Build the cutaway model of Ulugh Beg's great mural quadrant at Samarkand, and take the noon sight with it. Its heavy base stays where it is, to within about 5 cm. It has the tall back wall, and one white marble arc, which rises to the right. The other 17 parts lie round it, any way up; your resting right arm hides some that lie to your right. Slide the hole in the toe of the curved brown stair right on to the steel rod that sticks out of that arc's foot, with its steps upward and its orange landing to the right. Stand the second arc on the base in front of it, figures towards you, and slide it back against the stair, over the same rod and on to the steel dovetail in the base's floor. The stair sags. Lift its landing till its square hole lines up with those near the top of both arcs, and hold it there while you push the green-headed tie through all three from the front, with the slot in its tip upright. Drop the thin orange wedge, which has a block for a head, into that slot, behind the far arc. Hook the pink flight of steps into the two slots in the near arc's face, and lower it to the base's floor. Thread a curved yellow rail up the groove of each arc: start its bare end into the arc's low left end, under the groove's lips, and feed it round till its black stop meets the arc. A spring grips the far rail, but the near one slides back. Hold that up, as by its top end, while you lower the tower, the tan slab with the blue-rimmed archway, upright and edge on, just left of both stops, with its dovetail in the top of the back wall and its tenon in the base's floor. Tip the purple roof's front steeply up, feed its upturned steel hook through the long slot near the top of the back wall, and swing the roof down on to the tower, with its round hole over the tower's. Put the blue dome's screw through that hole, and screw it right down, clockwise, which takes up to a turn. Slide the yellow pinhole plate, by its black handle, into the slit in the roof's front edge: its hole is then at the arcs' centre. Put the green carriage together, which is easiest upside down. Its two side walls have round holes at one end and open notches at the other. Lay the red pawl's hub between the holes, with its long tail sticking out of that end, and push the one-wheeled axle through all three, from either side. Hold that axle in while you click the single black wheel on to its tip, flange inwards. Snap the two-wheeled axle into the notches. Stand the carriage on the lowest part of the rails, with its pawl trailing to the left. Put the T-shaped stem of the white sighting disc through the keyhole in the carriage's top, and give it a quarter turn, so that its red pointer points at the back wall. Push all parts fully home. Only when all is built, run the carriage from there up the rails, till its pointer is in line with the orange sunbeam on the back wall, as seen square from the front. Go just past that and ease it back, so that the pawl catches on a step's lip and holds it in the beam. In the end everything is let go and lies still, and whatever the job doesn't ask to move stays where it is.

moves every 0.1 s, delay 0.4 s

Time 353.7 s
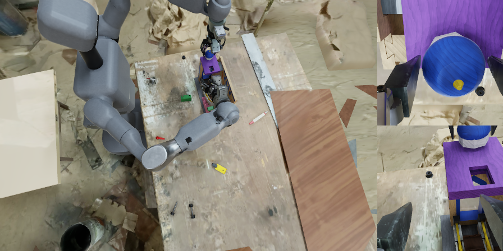C575 R523703373476546585597501526064e466675259 L530711407496600495407495463060e447620440

L502498503
L502498503
L502498502
L502498502
L502498502
L502498502
L502498502
L501498502
L501498502
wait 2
L501500500500500500484
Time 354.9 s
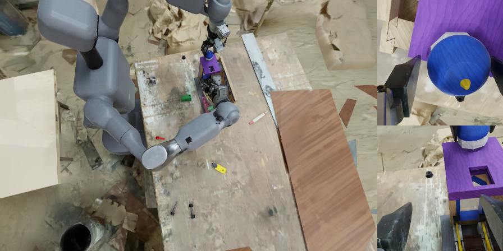C575 R523703373476546585597501526064e466675259 L531710410498600499411498455060e445617434

L501500500500500500484
L500500501500500500488
L500500501500500500494
L500500501500500500494
L500500501500500500494
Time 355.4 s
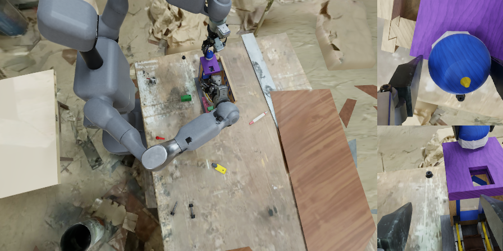C575 R523703373476546585597501526064e466675259 L531710410498600499411498455051e445617434

L500500501500500500504
hold
L500501500500523500500
L500501500500547500500
L500501499499556501500
L499502499499556501500e507514527
L499502499499555500500e507516529
L499502497499556500500
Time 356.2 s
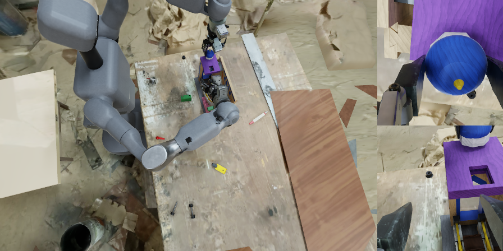C575 R523703373476546585597501526064e466675259 L531710410498600500401498487051e446618437

L498502497500556501500
L498502497500556501500
L498502498499532501500
L498501498499509501500e503507508
L498501499e502505505
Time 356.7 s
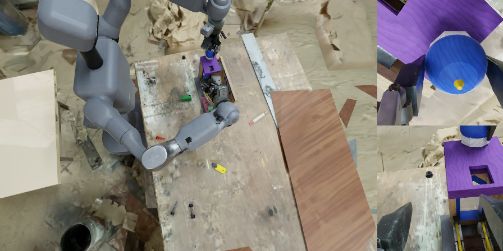C575 R523703373476546585597501526064e466675259 L530710410499600502438498579051e448623446

L499501499
L499501499
L499501499
L499501499
L499501499
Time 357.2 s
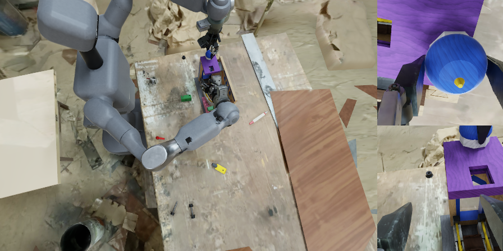C575 R523703373476546585597501526064e466675259 L529710410499600501463499593051e449626450

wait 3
L499501499500500500514
L500501499500500500510
L501500500500500500507
hold
L501498499
L501498499
L501499499500476499500
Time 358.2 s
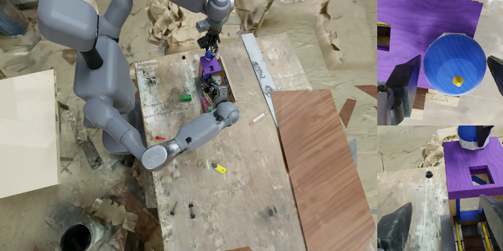C575 R523703373476546585597501526064e466675259 L528711410498600502463498593060e449626449

L502499499500452499500
L502498502501444499500
L503497504501444499500
L504496504501444499500
L504497504501444499500
L504497504501444499500e499497495
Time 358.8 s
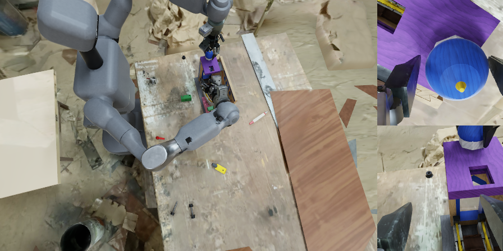C575 R523703373476546585597501526064e466675259 L529711409497600500420497560060e448624446

L504497504502444499500e493484467
L503497502501468499500
L504496512504490498500
L503497507
L502498502
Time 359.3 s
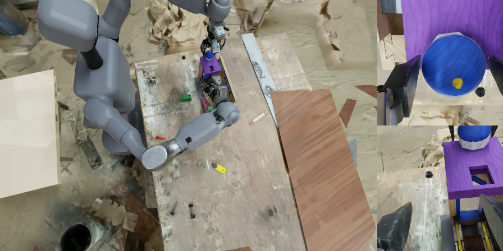C575 R523703373476546585597501526064e466675259 L530711407496600495407495462060e447620441

L503498502
L503498502
L503498502
L502498502
L502498502
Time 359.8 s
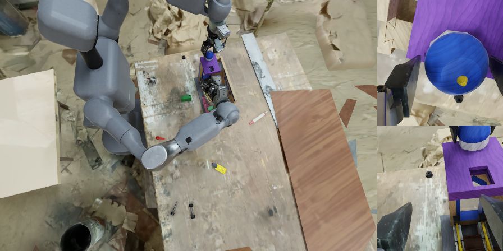C575 R523703373476546585597501526064e466675259 L531711410498600498411497455060e446617435

L502498501
L502498501
L501498501
L501498502
L501498502
L501498501
L501498501
L501498501
L501498501
L501498501
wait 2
L501500501500500500484
L501500501500500500484
L501500500500500500488
L501501501500501500494
L501501501500501500494
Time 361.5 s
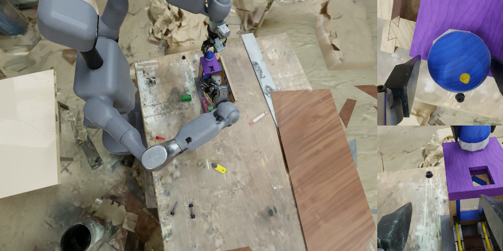C575 R523703373476546585597501526064e466675259 L531710410498600498411498454057e445617434

L501501501500500500494
L501501501501500500504
hold
L501501501500524500500
L501501501500547500500
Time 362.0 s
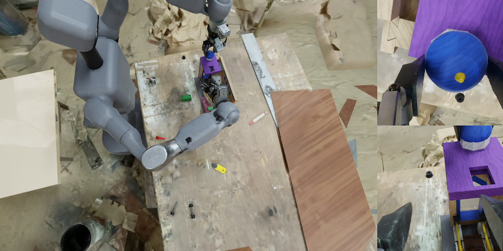C575 R523703373476546585597501526064e466675259 L531710410498600498411497455051e446617435

L501501500500555500500
L501502499500556500500e506513527
L500502499499556500500e507516531
L500502496498556500500
L499502496499556500500
L498502496499556501500
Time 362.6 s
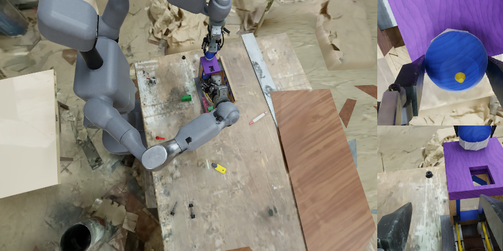C575 R523703373476546585597501526064e466675259 L530710410497600502404497528051e447619439

L498502497500532501500
L498502498500509500500e503506507
L499502499e502504505
L499501498
L499501499
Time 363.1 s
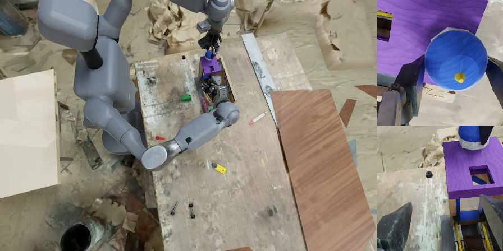C575 R523703373476546585597501526064e466675259 L529710411499600502462498592051e448625448

L499502499
L499502499
L499501499
L499501499
L499502499
L499502499
L499501499
L499501499
L499502499
L499502499
L499501499
L499501499
L499502499
L499502499
L499501499
L499501499
L499502499
L499502499
L499501499
L499501499
L499502499500500501514
L499502499500500501510
L499501499500500500507
hold
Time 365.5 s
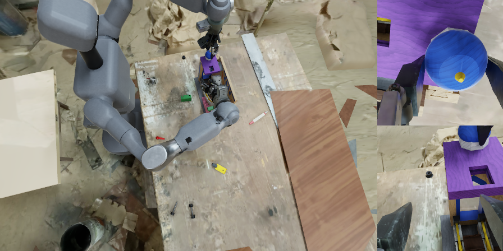C575 R523703373476546585597501526064e466675259 L529710411499600502462498593051e449626450

hold
hold
L501500499500477500500
L501500499500453500500
L501500502501445500500
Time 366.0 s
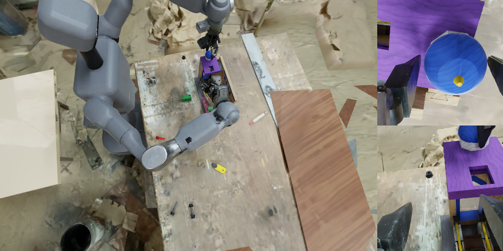C575 R523703373476546585597501526064e466675259 L529711410499600502462498593060e449625449

L501499503501444500500
L501499503501444500500
L501500503501444500500
L501500503501444500500e500498496
L501500503501445500500e494485468
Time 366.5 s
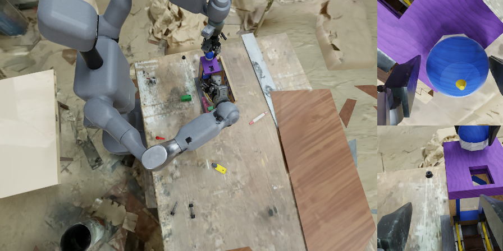C575 R523703373476546585597501526064e466675259 L530711409498600500409498542060e448623445

L501500499499469500500
L502498510503490499500
L501499505
hold
hold
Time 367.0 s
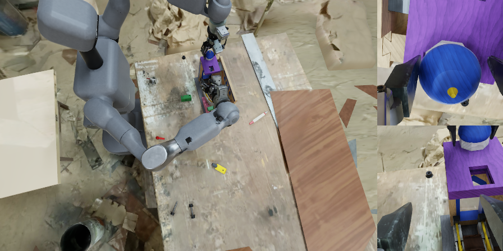C575 R523703373476546585597501526064e466675259 L531711409498600498410497456060e447619438

L500500500500499501478
L500500500500499501478
L501501500500500500483
L500501500500500500488
L500501500500500500488
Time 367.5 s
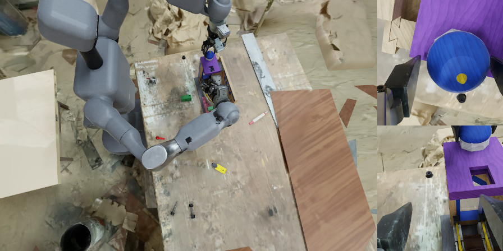C575 R523703373476546585597501526064e466675259 L531711410498600498411497455055e446618435

L500501500500500500488
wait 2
L500501500500524500490
L500502500500548500490
L500502500500556500490
L500502499500556500490e506513526
L500502498500556500490e507516529
L500502495498557501490
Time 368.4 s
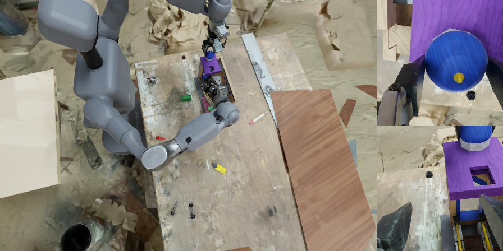C575 R523703373476546585597501526064e466675259 L531711410498600499401497487051e446619437

L498502494499557501490
L497502495499557501490
L497502496499533501490
L498502497500509501490
L498502498
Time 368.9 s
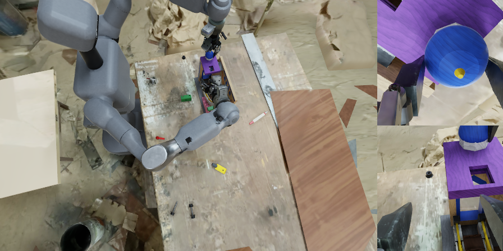C575 R523703373476546585597501526064e466675259 L530711411499600502438498578051e448623446

L498502498e502503503
L498501498
L498502498
L498502499
L498501499
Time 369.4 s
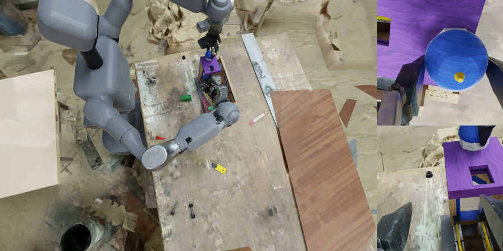C575 R523703373476546585597501526064e466675259 L530711411499600502462498592051e449625449

L498501498
L498502498
L498502498
L498501498
L498501499
L498502499
L498502498
L498501498
L498501498
L498502498
L498502498
L498501499
L498501499
L498502498
L498502498
L498501498
L498501499
L498502498500501501516
L498502498500501501516
L499501499500501500513
L499500500500501500505
hold
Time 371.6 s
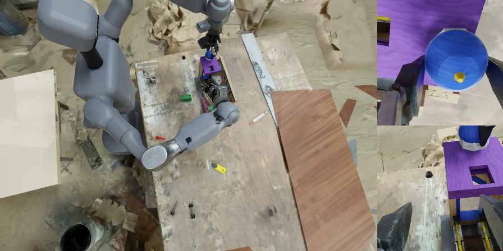C575 R523703373476546585597501526064e466675259 L529711410499600502462498592052e449626450

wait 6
R498505486497499496492 L501494500
R496509471493498492492 L501489500
R496508462492498490494 L501486499
R497503477495498494500 L501491499
R496505478495498495500 L501487499
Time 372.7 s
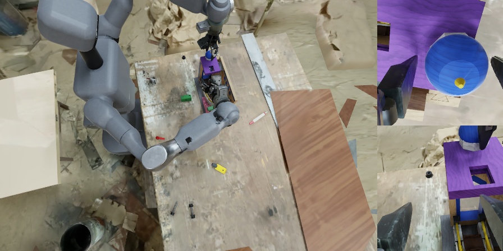C575 R522704372477548584596500527062e465674258 L529711410498600502463498593066e449626450

R494510471493497493500 L500482499
R494511463492497492500 L502476501
R496506476495498495500 L502484504
R495508477494498495500 L502494505
R493513471492497493500e484491488 L500501503
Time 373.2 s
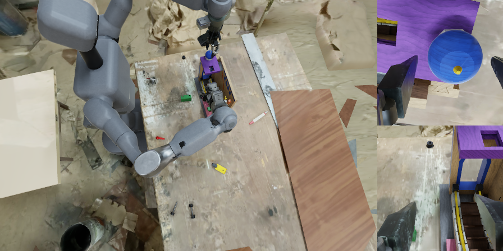C575 R520709358480561577594490532057e460671253 L529704409498600500464499593066e448624448

R493514466491497492500e480490485
R495509477494499494500
R495510478494498495500
R495516472492497493500
R494519467491496492500
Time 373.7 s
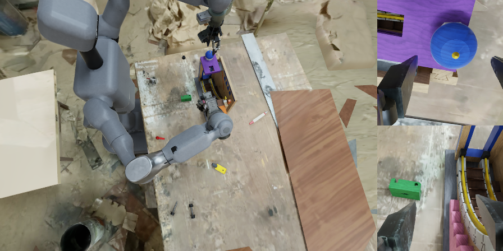C575 R518715343485573567591484538057e453669247 L529700410499600501463499593066e446620443

R495511480495498495500
R496511481495498496500e488493494
R497517474492497493500e486493493
R498520468490497492500
R498520470491496492500
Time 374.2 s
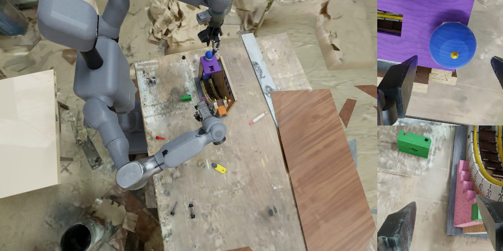C575 R515722332491581557587479544057e446668242 L529700410499600502463498593066e446620443

R500521471491496492500
R500520472491497493500
R501519472490496493500
R504519471490496492500
R504518474491496493500
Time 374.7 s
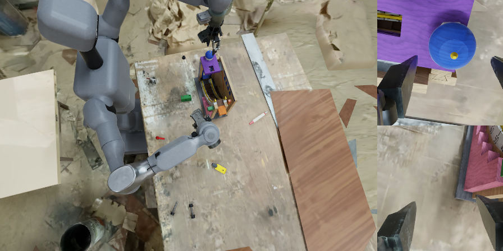C575 R515732317499590543581475553057e440668238 L529700410499600502463498593066e446620443

R504518473491496493500e491498496
R507518471490496493500e491497496
R506516472490496494500
R507515473490496494500
R509515471490495494500
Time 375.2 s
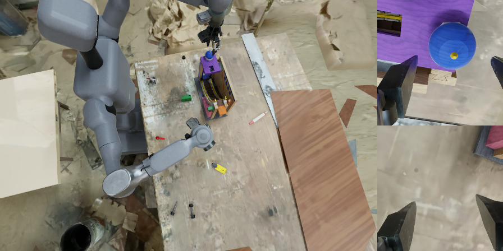C575 R518741303510596526573475563057e435669236 L529700410499600502463498593066e446620443

R507514474491496495500
R508514473490496495500
R510513470489495494500
R508512473490496495500
R507511473490496496500
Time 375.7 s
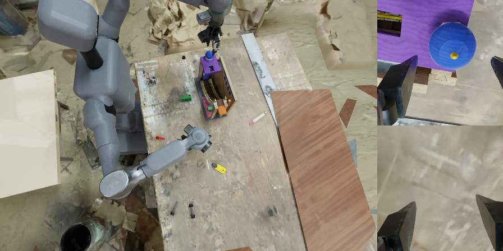C575 R522749288520598509565480573057e432670234 L529700410499600502463498593066e446620443

R509510472490495496500
R508509474491495497500
R504507484495498499500
R503505487495498499500
R505503485494498498500
